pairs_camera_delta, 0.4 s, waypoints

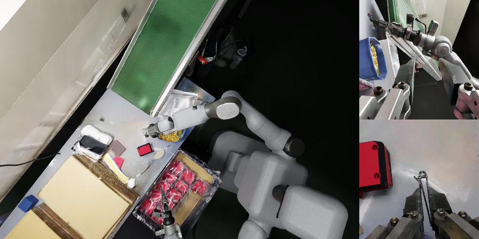R -217 94 1214, -50 22 84, -31 -95 6, 12. L -102 414 1038, -21 -98 -1, 17 -3 -98, 30. Camera 1322, 0 -6 -100

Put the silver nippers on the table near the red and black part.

R: position x=-29 y=+13 z=+42 rotation rx=-0.2 ry=-0.2 rz=+3.1 grip=-12 | L: position x=+0 y=+0 z=+0 rotation rx=+0.0 ry=+0.0 rz=+0.0 grip=+1
